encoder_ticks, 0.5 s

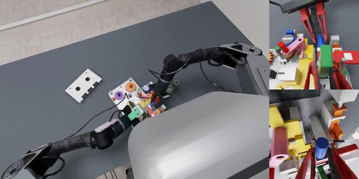R joints 24 141 -63 10 -66 153, 311 -95 105, -34 43 -83, -94 -23 27, 14. L joints -7 140 -38 68 45 -33, 289 -15 144, 24 -83 -50, -97 -23 -8, 14. Camera 169 76 773, 34 -15 -93, -40 -91 0
2326,3647,1335,2160,1299,3787,14,1968,3637,1616,2824,2555,1667,14

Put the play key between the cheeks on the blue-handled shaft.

2327,3648,1339,2160,1302,3790,27,1968,3637,1616,2824,2555,1667,14
